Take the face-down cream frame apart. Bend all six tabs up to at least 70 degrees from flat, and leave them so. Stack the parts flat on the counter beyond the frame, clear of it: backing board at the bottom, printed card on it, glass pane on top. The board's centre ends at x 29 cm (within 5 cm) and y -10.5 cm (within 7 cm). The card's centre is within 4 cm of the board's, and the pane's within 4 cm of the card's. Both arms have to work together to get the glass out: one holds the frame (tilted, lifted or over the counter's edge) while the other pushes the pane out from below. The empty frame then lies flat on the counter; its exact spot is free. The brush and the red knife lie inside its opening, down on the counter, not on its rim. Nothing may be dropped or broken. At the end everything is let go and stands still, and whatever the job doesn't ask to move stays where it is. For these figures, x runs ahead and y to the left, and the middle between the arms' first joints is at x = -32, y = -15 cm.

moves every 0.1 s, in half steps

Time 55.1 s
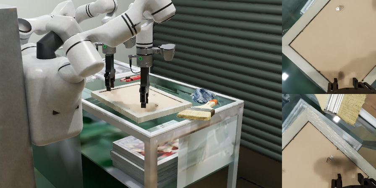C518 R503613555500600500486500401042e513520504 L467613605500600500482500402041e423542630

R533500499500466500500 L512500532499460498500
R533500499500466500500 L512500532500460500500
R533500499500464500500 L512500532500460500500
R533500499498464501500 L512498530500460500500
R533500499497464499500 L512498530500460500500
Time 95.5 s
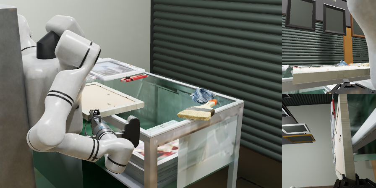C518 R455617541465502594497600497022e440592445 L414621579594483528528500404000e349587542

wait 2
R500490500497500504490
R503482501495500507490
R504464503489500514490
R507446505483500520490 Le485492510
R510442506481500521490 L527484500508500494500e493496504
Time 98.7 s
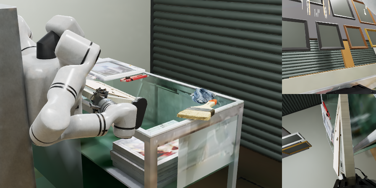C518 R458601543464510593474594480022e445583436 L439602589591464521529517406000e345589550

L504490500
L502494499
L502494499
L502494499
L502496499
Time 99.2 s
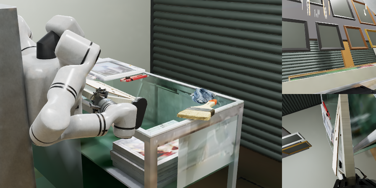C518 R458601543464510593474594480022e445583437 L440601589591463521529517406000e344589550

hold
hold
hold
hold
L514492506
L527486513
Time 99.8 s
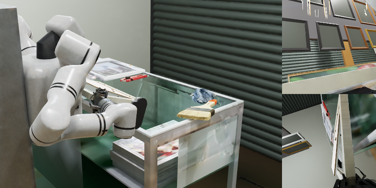C518 R458601543464510593474594480022e445583437 L441601589590463521529516406000e344589550

L533484517
L536484518
R500500500500500500514 L523490511
R500500500500500500509 L509496504
R502500499500500500507
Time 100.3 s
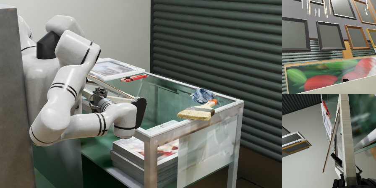C518 R458601543463510592475595479031e445583437 L447598592590463521529517406000e345590551

R504500500
R504500500
hold
R503502501500502500521
R503502501500502500521
R500502500500500500514
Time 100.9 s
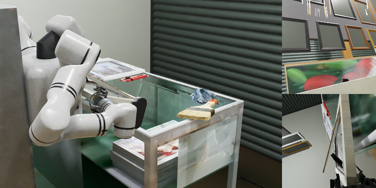C518 R458601543464510593475595480050e445583437 L447598592590463521529516406000e345590550

R500502500
hold
hold
hold
R508498480
R515496459
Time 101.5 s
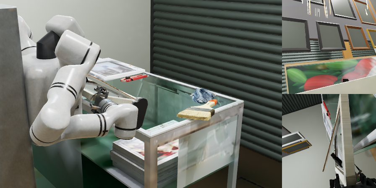C518 R459601541463510592475595480051e447582436 L447598592590463521529516406000e345590551

R523486475495500507496
R524478499491500513500 Le491500513
R523468524490498516488 Le490498516
R521470532490496516490
R516472532492496511494
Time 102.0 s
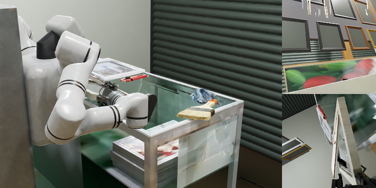C518 R465596542462512592463589473039e455579433 L447598593590463521529516406000e344590552

R507484519496498506500
R505486515498498505491
R508484516497498508491
R508484516496498506494
R504488513497498504500 Le493500513
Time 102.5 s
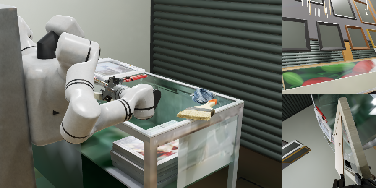C518 R467592547460514591457585468030e465578433 L447598593590463521529516406000e344590552

R504488512497498504500 Le491500513
R504488509498498505500
R504490509497498504500
R505490511497500504500
R504492507
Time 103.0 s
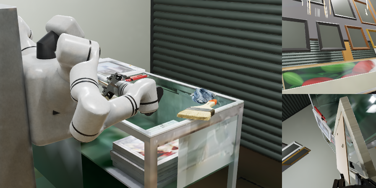C518 R469590549459515590454582466030e469577433 L447598592590463521529516406000e343590554

R500494504
hold
hold
hold
R491502513
R487506522
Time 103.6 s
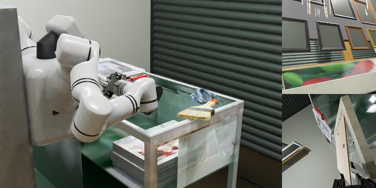C518 R468590551459515590454582466030e470577434 L447598593590463521529516406000e343590554

R485506523502498499500
R491502513
R493502513
R493504513502500499500
R493502513
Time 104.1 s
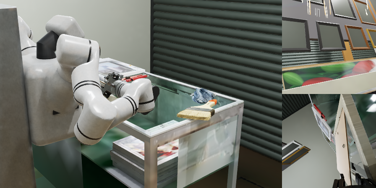C518 R466592555458514590455582466030e472580435 L447598593590463521529516406000e343590554

R493502513
R493504513
R493504513501500497500
R494502510
R496500504502500499470
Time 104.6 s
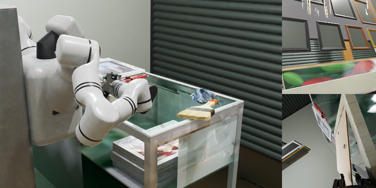C518 R464592558458514590456583467024e473582436 L447598593590463521529516406000e343590554

R498500501500500500470
R500500500500500500482
R500500500500500500494
R500500500500500500494
R500500500500500500494
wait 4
R504496503497500504494 L493520495495500507500
R506490504496500506494 L485540487491502513500
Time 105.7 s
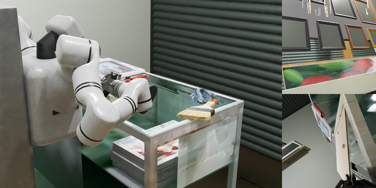C518 R464592558458514590454582466006e474581437 L446600592591465522528515405000e342589554

R513480509490500512494 L479554486487502518500
R520472513487500518494 L478556487487502518500
R522470518485500519494 L479556488488502517500
R525468519483500520494 L479556488488502517500
R528470520483500520494 L479554488488502517500
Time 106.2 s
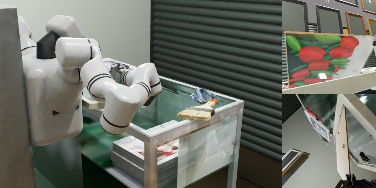C518 R469585562455518588440567456006e488574439 L441612589595480522525509404000e339584553

R528472520483500520494 L478552491488500517500
R528474520485500519494 L478552491489500514500e498488487
R530476521485500519494 L478550491489500514500e499492489
R530478521484500521494 L465542488491500513500
R529480522484500521494 L452538484490502512500
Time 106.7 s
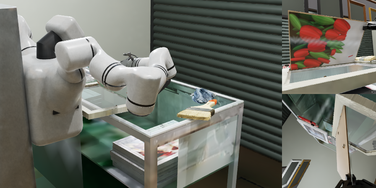C518 R476579566451522585429546447006e501565445 L435623586597492522523504403000e338581552

R523484520487500518494 L435524481492502511500
R520488517489498514494 L427512483496502509500
R519492515491498513494 L424506482495502507500
R512494510494500510494 L447508488496502506500
R512494510492500511494 L448496495497506508514e486474503
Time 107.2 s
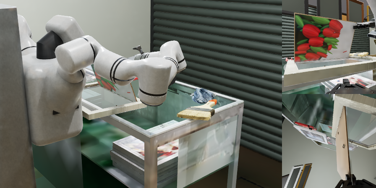C518 R481577570449523583424532444006e507561451 L420624582598498520520501402001e333574554

R518494513489500514494 L437484500497510508507e478460513
R518494513490498512494 L439482499498512510505
R512496510493498508494 L444476508500520513507
R508498507495500507494 L444464517503528514509
R504500504496500504494 L456470515504524512506
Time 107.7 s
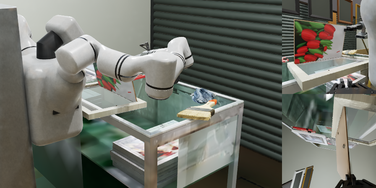C518 R484576573447524581421522442006e511559455 L406617584600506504504502400013e326563562

L465468520502524513512
L467456528503528514511
L471460528504524513507
L486462529503524514506e495448552
L495458540504528516506e500444563
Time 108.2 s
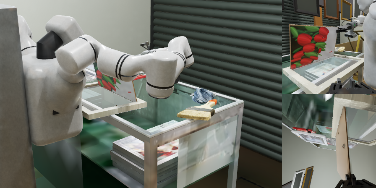C518 R484576573446524581421521442006e512559456 L401608590598515486485503401026e323550575

L499464534506524513500
L509468536504522513500
L521466543503522514500
L528462551505524515500
L530466547505524515500
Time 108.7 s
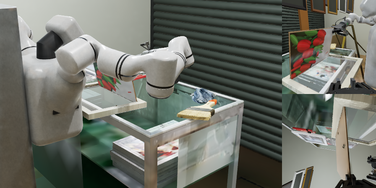C518 R485576573446524581421521442006e512559456 L405596601590527465463503407029e326538593

L536468549507522514500
L538468550507522514500
L526478539505516511500e523490547
L526474539506516508500e524496548
L531470545505520511500
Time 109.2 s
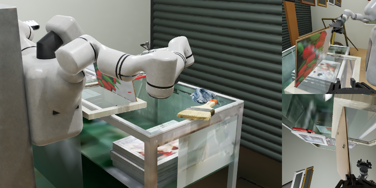C518 R484576573446524581421521442006e512559456 L412590610581536453450500413029e332533606

L540462554508522512500
L529474537508516507500
L529468528507518510500
L535458530505524515500
L542454530509524509500
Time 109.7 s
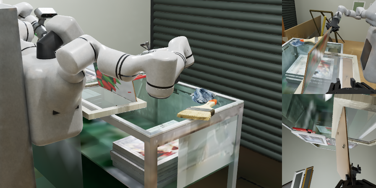C518 R484576573446524581421521442006e512559456 L421580619565547440434495425029e345531622

L542450513513520509500
L539442498516516514500
L538438492519516515500
L539446480519516515500
L543448470518516513500
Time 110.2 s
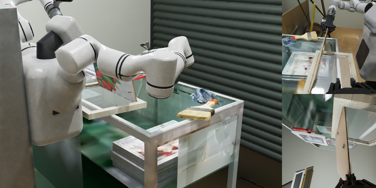C518 R484576573446524581421521442006e512559456 L429569618551560438426493433029e356525628

L544450463518518513500
L528468475511512508500e539494516
L532478479520508504500
L540488478528502511500
L548486471538504510500
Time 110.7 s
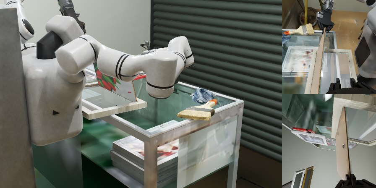C518 R484576573446524581421521442006e512559456 L438562610537577448422495437029e367519630

L547490474541504511500
L547494474540502509500
L552496470541504506500
L554500469540504509500
L557502467540504509500
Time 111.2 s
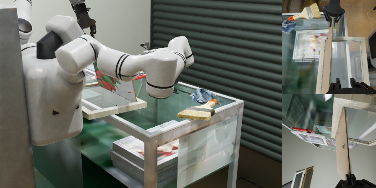C518 R484576573446524581421521442006e512559456 L450562605528594480424508435029e382512628

L553504467536506509500
L545502469530508507500
L536502473524504508500
L522500482513504505500
L520500486510504502500
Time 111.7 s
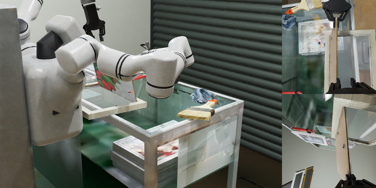C518 R484576573446524581421521442006e512559456 L457563600521598499422516440029e400507623

L518502491511500504500
L520502486511500504500
L516502488510500502500
L515502490510500502500e519484475
L515502490508500503500e518484473
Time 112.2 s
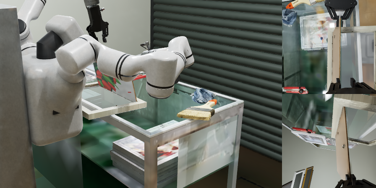C518 R484576573446524581421521442006e512559456 L461564599517598510422520441029e407504618

L520498486507502501500
L514498488
L508500494
L504500498
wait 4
L508518503
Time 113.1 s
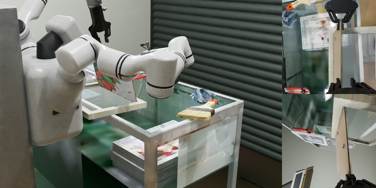C518 R484576573446524581421521442006e512559456 L463564598518598512421521442029e410503615

L513534507501500502500
L508530507
L504526504
L504524503
L504526504
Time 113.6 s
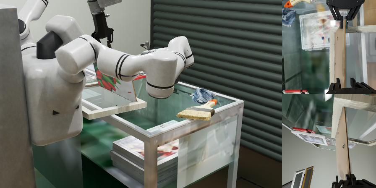C518 R484576573446524581421521442006e512559456 L465571599517598512421521442029e411505617

L504516503
L501514502
L501514502
L501518502
L501518502
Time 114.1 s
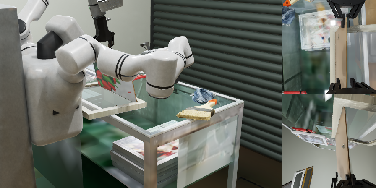C518 R484576573446524581421521442006e512559456 L466574599517598512421521442029e411506618

L501518502
L501510502
L499506503500502500470
L500502500500502500470
L500500500500500500482
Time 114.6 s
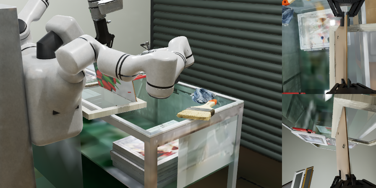C518 R484576573446524581421521442007e512559456 L466576600516598512421520443006e411507619

L501500502499500498494
L501500502499500498494
L501500502500500500494
hold
hold
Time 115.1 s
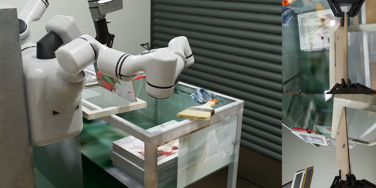C518 R485576573446524581421521442006e512559456 L466576600517598512421520443006e411507619

hold
hold
R500500500500500500516
R500500500500500500516
R500500500501500502513
R504494504
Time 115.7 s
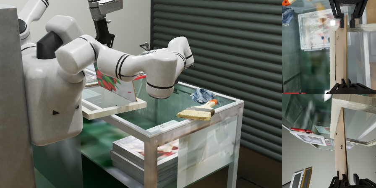C518 R484577572446525580422521441021e512559456 L466576600517598512421521443006e411507619

R506496504
R505496502
R503496501
R501498502500500500513
R501500502500500500513
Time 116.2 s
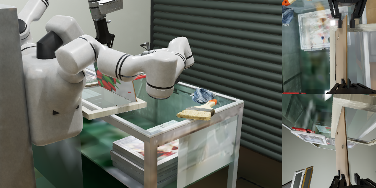C518 R484576573446524581422521441029e511559455 L466576600517598512421521443006e411507619

R500500500500500500508
hold
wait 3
R515494477500500500510 L498486496
R531486451500500500510 L496472496
R532490457500502500506 L498472496
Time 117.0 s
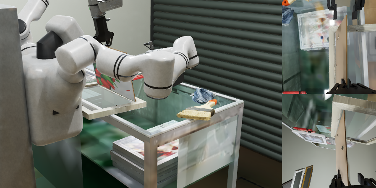C518 R488574567446523581422521441042e510558453 L465573599516598512420520443006e412507617

R534492465500500496508 L508474498494496505494
R539490465501498493507 L514474502486494516494
R536494478504496480505 L521476501481492521494
R521500489505492469500 L521478498480490523494
R518500496506490463500 L515486495489512514494
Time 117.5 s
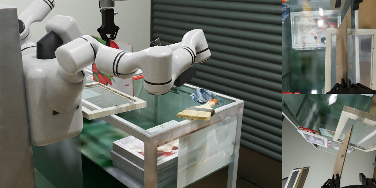C518 R495573562447530579429536439049e510555452 L468567600501600501420501440006e422508611

R519500497505490462500 L507498492497536504494
R520500499506490463500 L502500495500564500494
R518500500506490463500 L501500502500582500494e498496496
R519502502506492463500 L499500503500594500494e498496496
R519500502506492463500 L502496499499602498494
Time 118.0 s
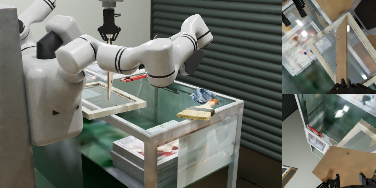C518 R500573562452541577450560437049e511551454 L469567599500600500400500508006e425508608

R519502502506490463500 L504496498499606498494
R520502504505490462500 L501500502500606500494
R521502503506490463500 L501502502500604500494
R521502503508490462500 L499502503500606500494
R523506502506492463500 L499502503500606500494
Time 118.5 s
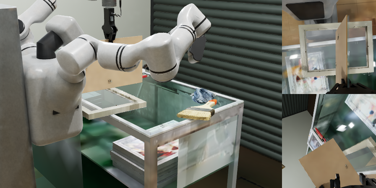C518 R505574563461551577479576439049e512548455 L469567598501600500455500589006e426509609

R523506502506492463500 L499502503500606500494
R525508501506490463500 L499502503500604500494
R525508501506490463500 L499502503501606502494
R530510503503490465500 L501502502501602502494
R519506502499494480500e507502510 L500502500500554500494e492490497
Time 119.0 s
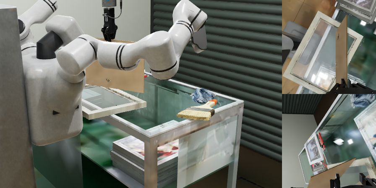C518 R510575563470557576507581442049e512547456 L468567599500600500542500591006e427511609

R522508500496494479500 L500500500499552498494e487488500
R534516501491486473500 L503494501498568496494
R547520501485482470500 L504496500499562498494
R553520503483482470500 L501498502500532500494
R553520503483482470500 L500500500500506500494
